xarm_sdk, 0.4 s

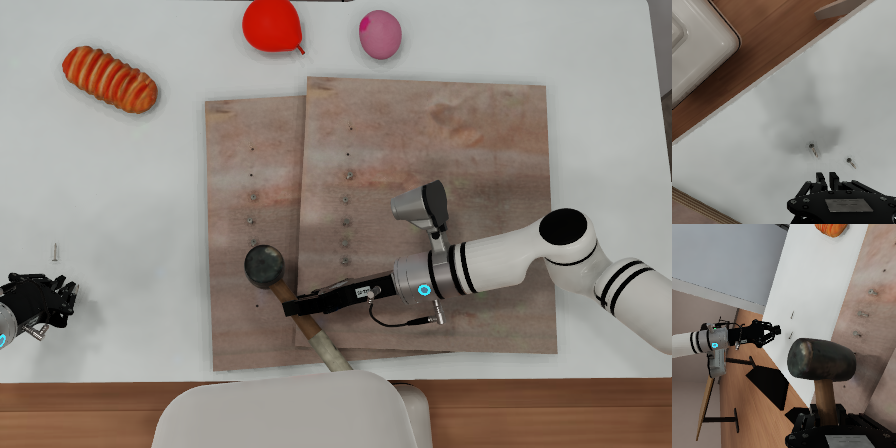R 218 11 96, -15 88 -46, 32 -39 -86, 24. L 251 319 51, 41 -15 -90, 54 84 10, 10. Camera 144 -11 881, 22 -3 -98, -2 -100 3
right.set_servo_cartesian([217.7, 10.8, 95.7, -117.9, -12.8, 16.2])
right.set_gripper_position(324)
left.set_servo_cartesian([250.5, 319.0, 51.0, 173.4, 25.3, 144.4])
left.set_gripper_position(140)

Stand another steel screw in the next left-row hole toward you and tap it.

right.set_servo_cartesian([229.2, 31.1, 85.7, -117.6, -12.9, 16.2])
right.set_gripper_position(0)
left.set_servo_cartesian([242.6, 319.8, 34.8, 180.4, 25.1, 170.9])
left.set_gripper_position(133)
